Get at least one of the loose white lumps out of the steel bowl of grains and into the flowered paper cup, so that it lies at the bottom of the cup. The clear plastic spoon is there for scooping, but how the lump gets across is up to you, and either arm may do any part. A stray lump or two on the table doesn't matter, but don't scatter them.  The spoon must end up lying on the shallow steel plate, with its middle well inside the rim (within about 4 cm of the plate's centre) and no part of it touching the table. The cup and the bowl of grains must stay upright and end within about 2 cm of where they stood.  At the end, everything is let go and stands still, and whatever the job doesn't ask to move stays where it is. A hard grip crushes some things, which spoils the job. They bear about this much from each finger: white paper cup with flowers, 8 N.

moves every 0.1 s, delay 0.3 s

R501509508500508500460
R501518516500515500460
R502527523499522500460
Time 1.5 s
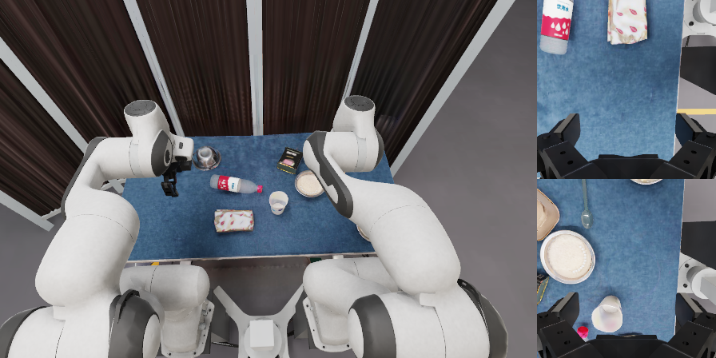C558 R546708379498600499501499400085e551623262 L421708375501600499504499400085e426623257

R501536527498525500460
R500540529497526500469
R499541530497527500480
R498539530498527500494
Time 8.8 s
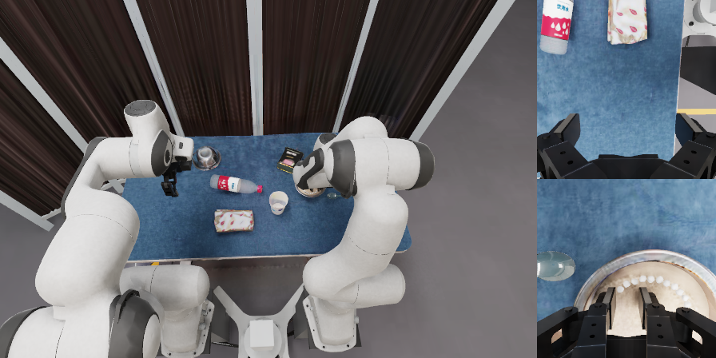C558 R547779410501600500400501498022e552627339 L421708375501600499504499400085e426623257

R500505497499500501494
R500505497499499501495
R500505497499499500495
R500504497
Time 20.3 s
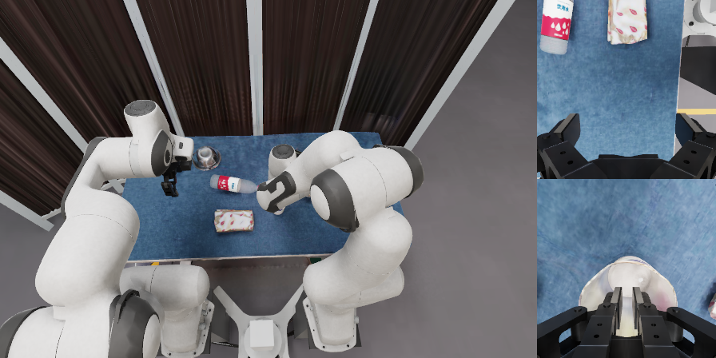C558 R507767391500600500414500449011e541619320 L421708375501600499504499400085e426623257

R541480496499484501500
R545491495498483502500
R546497495498483502500
R547498496498483502500
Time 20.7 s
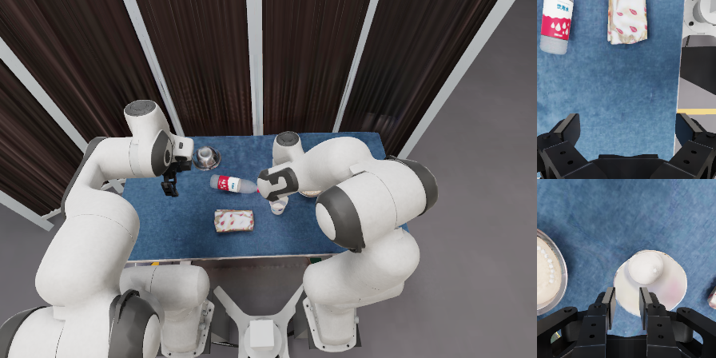C558 R514755395502600502421503438023e543617312 L421708375501600499504499400085e426623257

R547497497499483502500
R546496497499482502500
R547495498499482502500
R547495498499481502500
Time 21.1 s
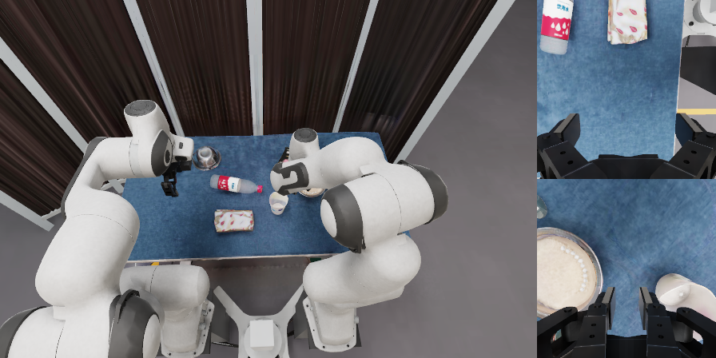C558 R528756397502600501433502426023e545617311 L421708375501600499504499400085e426623257

R547495499499481502500
R546495500500481501500
R546495501500481501500
R546496503500481501500
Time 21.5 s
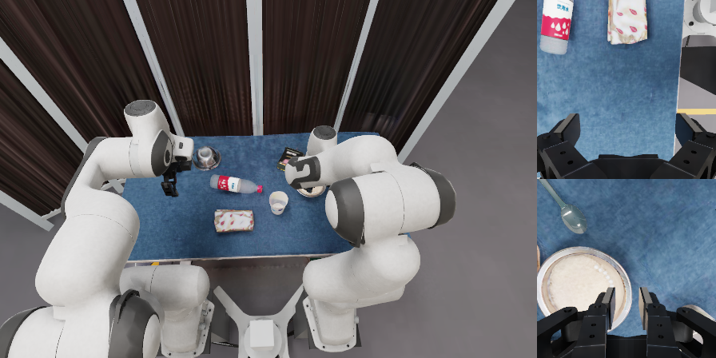C558 R543756399501600500447501415023e548617311 L421708375501600499504499400085e426623257

R547498505499480501500
R547500506499479501500
R544503506498480501500
R540512505498479500500
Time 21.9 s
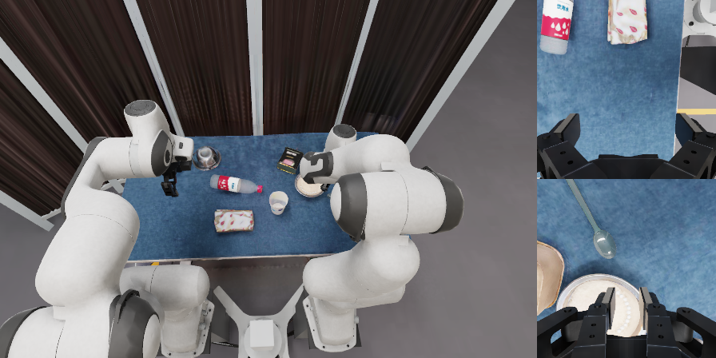C558 R557755401501600502462502407023e551617312 L421708375501600499504499400085e426623257

R535518505498479500500
R528521504498481501500
R519523504499483501500
R512523504499486501500
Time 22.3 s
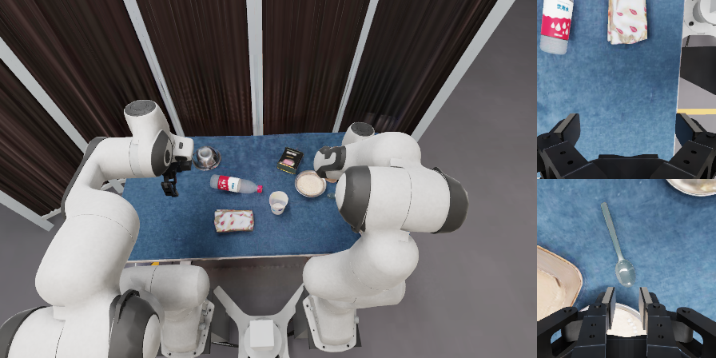C558 R570756402501600501480502402023e553618315 L421708375501600499504499400085e426623257

R507521503499488501500
R504518503500490501500
R504514502500491501500
R504512502500492501500
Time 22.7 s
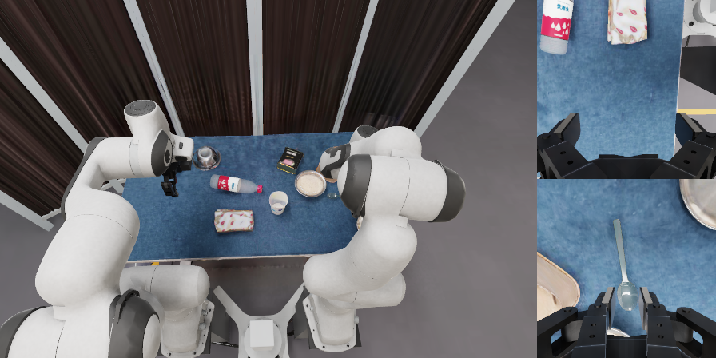C558 R574762403501600500494500400023e555619321 L421708375501600499504499400085e426623257

R505510501500493501500
R505510501500493501500
R505510501500493501500
R504508501500494502500
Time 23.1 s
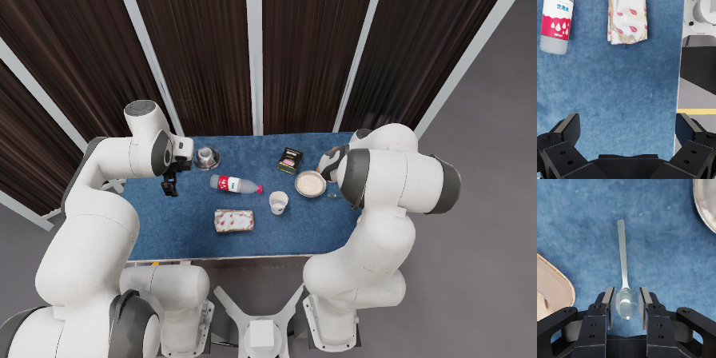C558 R575766404501600500500500400023e556621326 L421708375501600499504499400085e426623257

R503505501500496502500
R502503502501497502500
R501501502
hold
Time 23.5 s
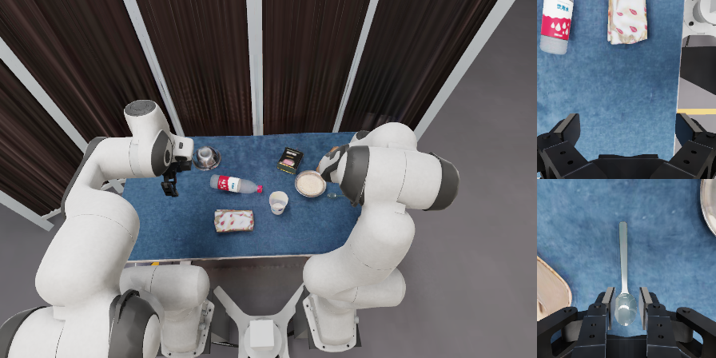C558 R576769403501600500504499400023e556622327 L421708375501600499504499400085e426623257

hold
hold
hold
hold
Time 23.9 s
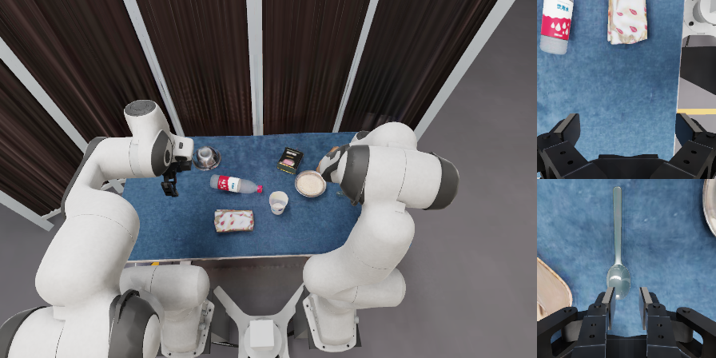C558 R576769404502600500504500400023e557622328 L421708375501600499504499400085e426623257

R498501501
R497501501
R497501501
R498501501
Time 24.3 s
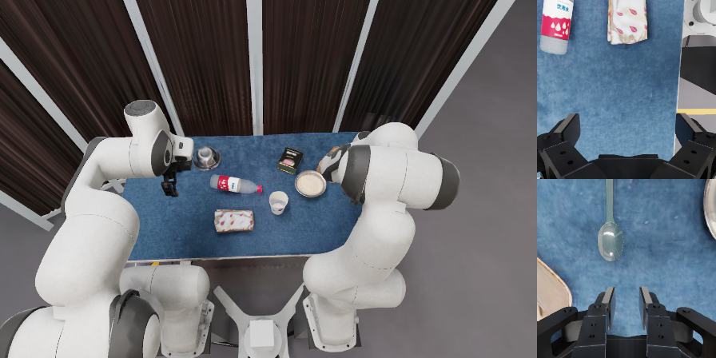C558 R577769404500600500506500400023e557622328 L421708375501600499504499400085e426623257

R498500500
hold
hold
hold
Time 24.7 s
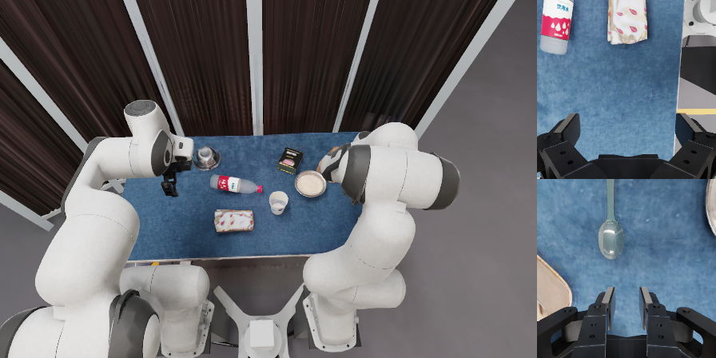C558 R576769404500600501506501400023e557622328 L421708375501600499504499400085e426623257

R514501504
R528502507
R534503508
R542505510
R544507510
R537507509
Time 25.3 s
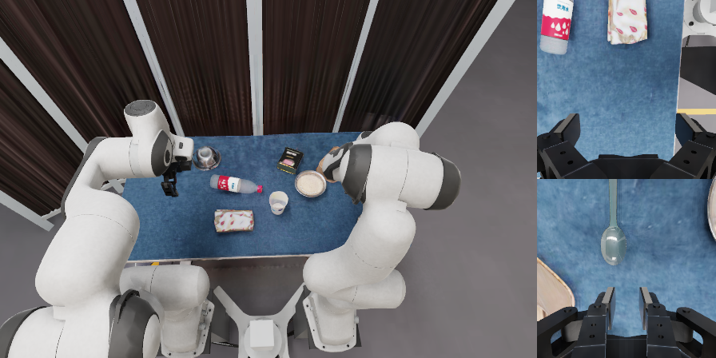C558 R581769405500600502506502400023e559623329 L421708375501600499504499400085e426623257

R529514507
R520518505
R512517503
R508518502
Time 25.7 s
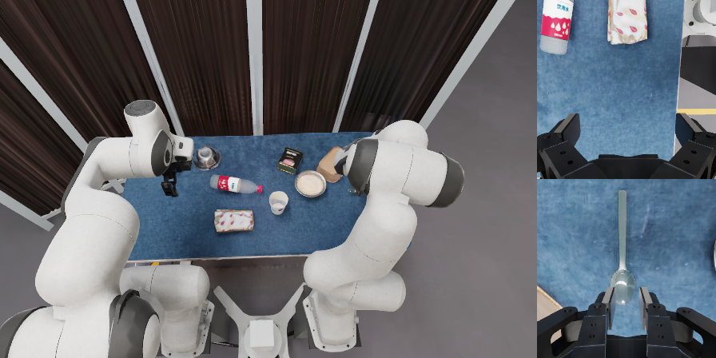C558 R593771408500600502506502400023e563625333 L421708375501600499504499400085e426623257

R505517502
R504515502
R503513501
R503511502
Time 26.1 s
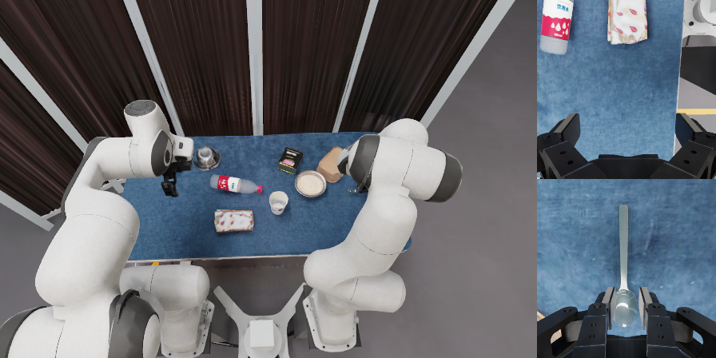C558 R595776409499600501506501400023e565628338 L421708375501600499504499400085e426623257

R503506502
R502505502
R502506502
R502507502
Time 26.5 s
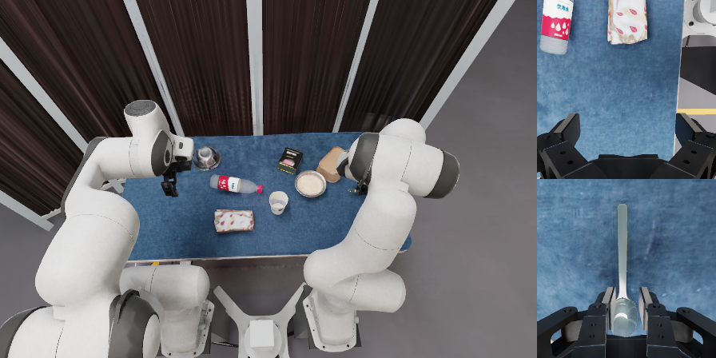C558 R595780409499600500506500400023e566630341 L421708375501600499504499400085e426623257

R502506502
R502505502
R502505501
R502504501
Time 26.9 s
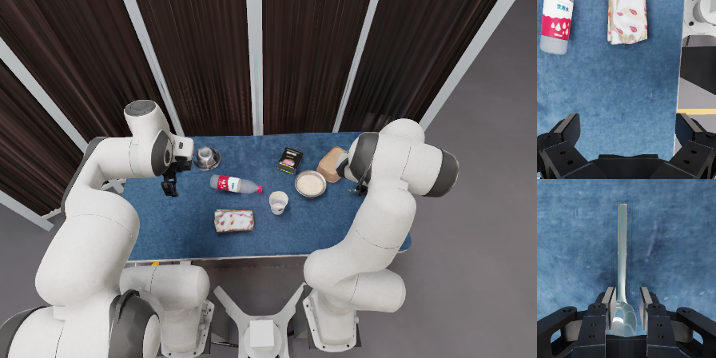C558 R595781409500600501506501400023e566631342 L421708375501600499504499400085e426623257

R501504500
R501503500
R501503499
R501503499
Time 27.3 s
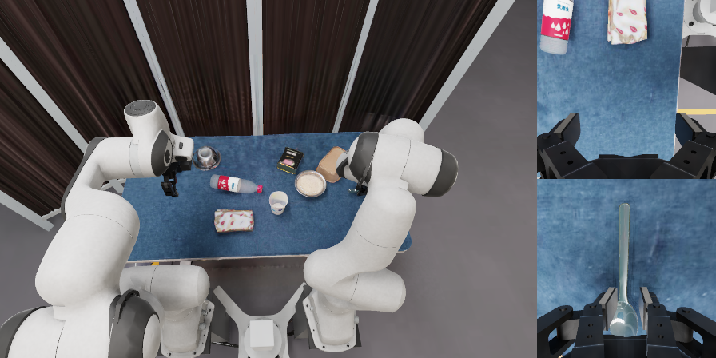C558 R596782409500600501506501400023e566632342 L421708375501600499504499400085e426623257

R501503499
R501503499
R501502499
R501502499
R501502499
R501502499
R501502499
R501502499
R501501499
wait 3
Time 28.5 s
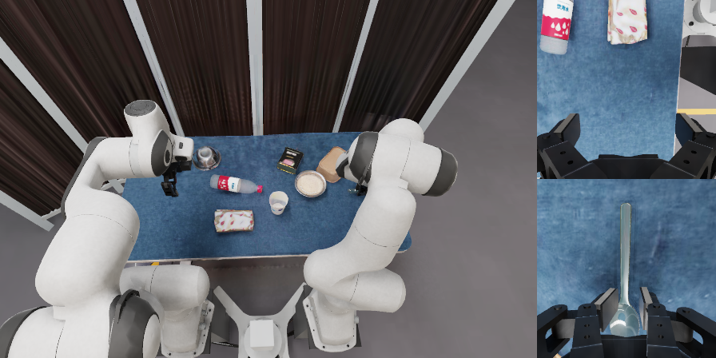C558 R596783410500600501506501400023e566632343 L421708375501600499504499400085e426623257

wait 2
R501494499
R501489499
R506488500
R510487500
R513488501
R513489501499501500500
R510491501
R505494501
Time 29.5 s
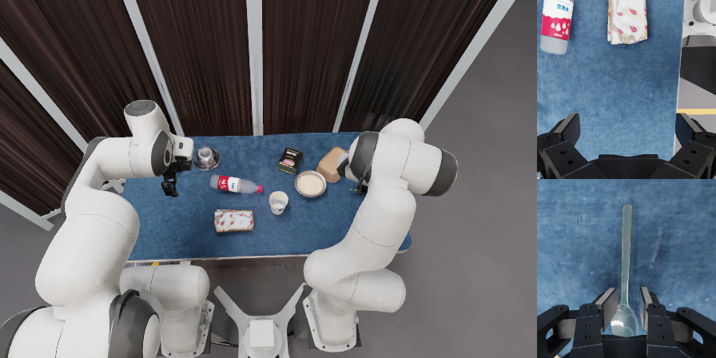C558 R598782410500600501506501400023e567632343 L421708375501600499504499400085e426623257

R502498502
R500502501
R500504502
R500503502
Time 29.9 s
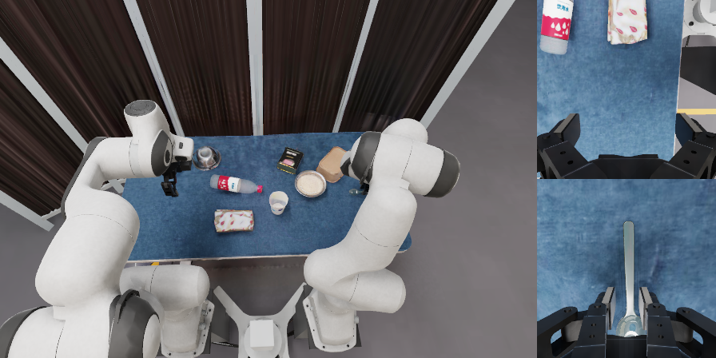C558 R601781410500600501505501400023e568632343 L421708375501600499504499400085e426623257

R501500503
R501500503
R501500503
R501500503
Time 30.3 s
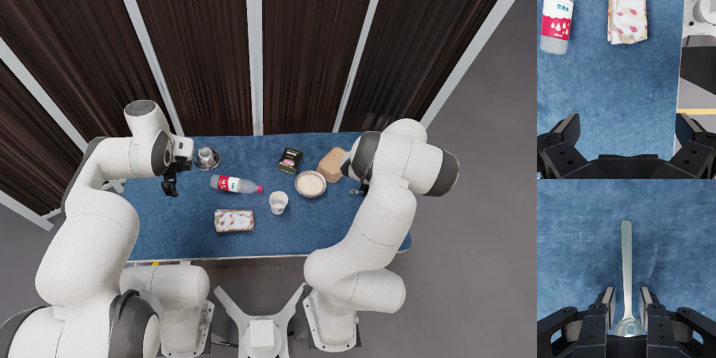C558 R601783410500600500505500400023e568633344 L421708375501600499504499400085e426623257

R501500503
R501500503
R501500503
R501500503
R500500502
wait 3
R499500501500500500477
